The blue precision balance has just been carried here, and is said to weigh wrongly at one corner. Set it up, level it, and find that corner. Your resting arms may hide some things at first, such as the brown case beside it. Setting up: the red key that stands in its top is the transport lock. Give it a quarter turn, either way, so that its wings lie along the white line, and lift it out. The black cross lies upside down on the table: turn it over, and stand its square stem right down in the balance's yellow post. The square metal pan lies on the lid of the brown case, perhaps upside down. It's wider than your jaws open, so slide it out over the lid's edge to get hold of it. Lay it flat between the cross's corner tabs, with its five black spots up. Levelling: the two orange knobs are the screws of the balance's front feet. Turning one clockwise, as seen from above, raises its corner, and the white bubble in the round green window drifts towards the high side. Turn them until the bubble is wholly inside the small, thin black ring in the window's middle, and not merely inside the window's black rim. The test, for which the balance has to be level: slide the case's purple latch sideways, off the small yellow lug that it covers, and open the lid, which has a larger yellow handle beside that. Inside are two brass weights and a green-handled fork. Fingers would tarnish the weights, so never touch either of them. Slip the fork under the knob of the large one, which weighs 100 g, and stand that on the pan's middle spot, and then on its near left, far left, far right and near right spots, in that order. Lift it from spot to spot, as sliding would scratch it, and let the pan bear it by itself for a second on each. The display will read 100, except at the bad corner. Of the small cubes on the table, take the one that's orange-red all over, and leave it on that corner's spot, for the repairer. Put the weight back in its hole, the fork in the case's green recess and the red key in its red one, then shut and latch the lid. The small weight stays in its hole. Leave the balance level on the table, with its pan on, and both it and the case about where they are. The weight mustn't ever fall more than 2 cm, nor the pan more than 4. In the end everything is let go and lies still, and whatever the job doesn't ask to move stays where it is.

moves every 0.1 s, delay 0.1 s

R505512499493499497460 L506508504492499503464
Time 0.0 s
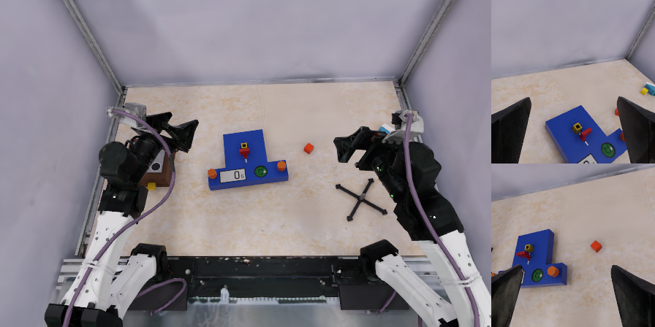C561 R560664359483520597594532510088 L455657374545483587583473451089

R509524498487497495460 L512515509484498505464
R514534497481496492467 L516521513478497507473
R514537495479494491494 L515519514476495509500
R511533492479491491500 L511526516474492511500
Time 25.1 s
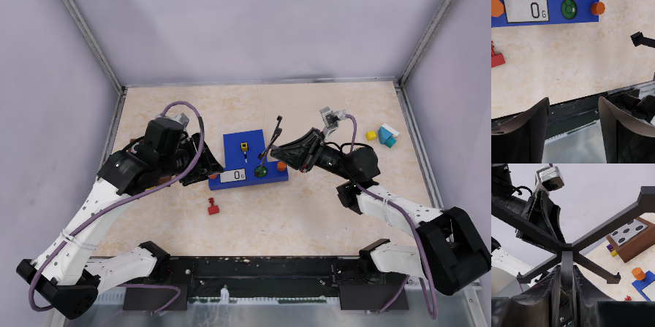C561 R510665353412470536512560579010 L474679345547571552581442506050

L539458503501531470500
L538458504502531470500
L537459503503531470500
L535460503503530470500
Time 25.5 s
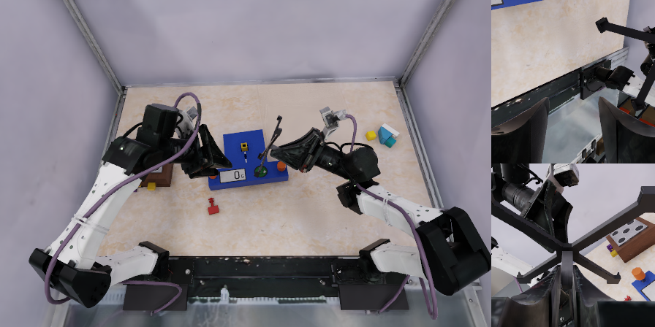C561 R510665353412470536512560579010 L481675346569564534568427500050

L532462502504529471500
L529463502505527473500
L524464502507524475500
L518466501508519480500
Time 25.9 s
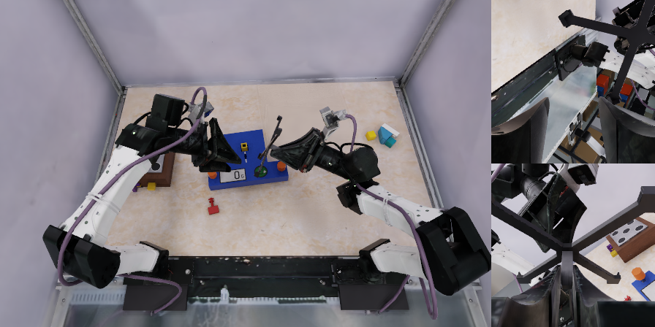C561 R510665353412470536512560579010 L488673346584553514554416495050

L515468501509517481500
L514469502508516481500
L515471503507516481500
L515474503506517481500
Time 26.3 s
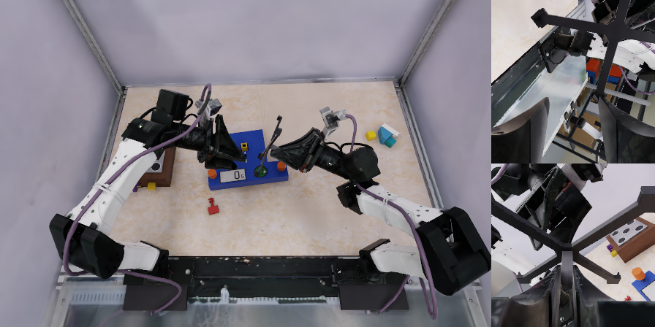C561 R510665353412470536512560579010 L492670346589545505545411492050

L513475503507515483500
L509475501509513484500
L507475500510510486500
L505475500510509487500
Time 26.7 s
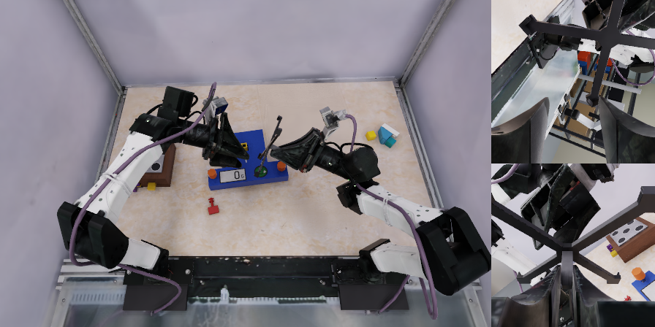C561 R510665353412470536512560579010 L494670347592539498539408493050

L505477500510508488500
L504478500509508489500
L504480500508507490500
L503484499506506492500
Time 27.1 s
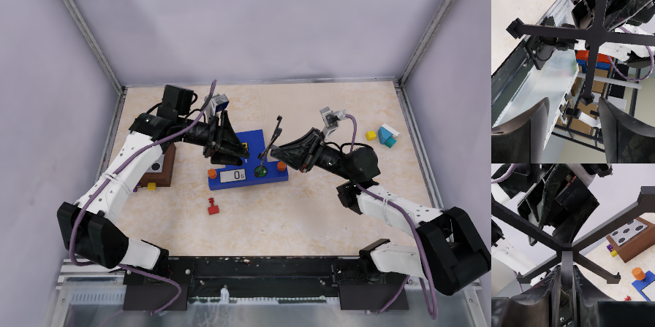C561 R510665353412470536512560579010 L494667347594535497534407487050

L502491499503504495500
L501496498500503497500
L500499499
hold
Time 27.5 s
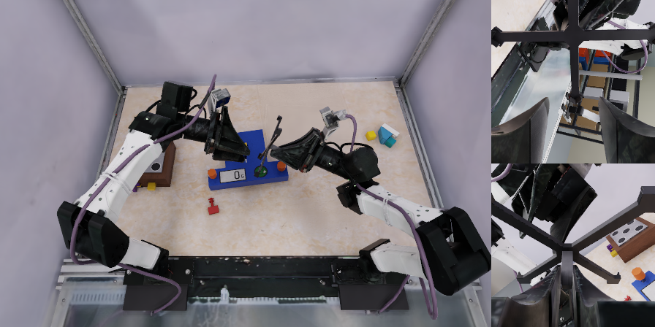C561 R510665353412470536512560579010 L495663347595529494528406482050

hold
hold
hold
L508504500499499501492
L517506499499499500492
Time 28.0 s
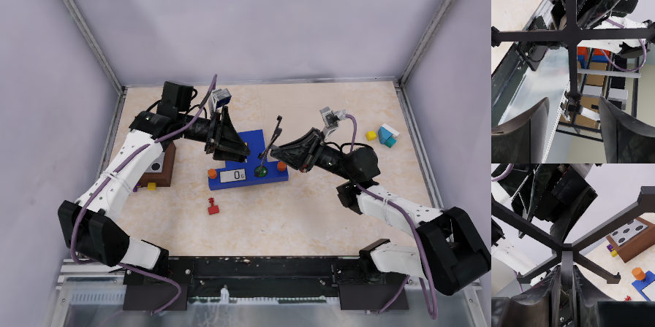C561 R510665353412470536512560579010 L495663347596529493527405482050

L517506499499499500494
L520510499
L519513502497497502500
L519514503497497502500
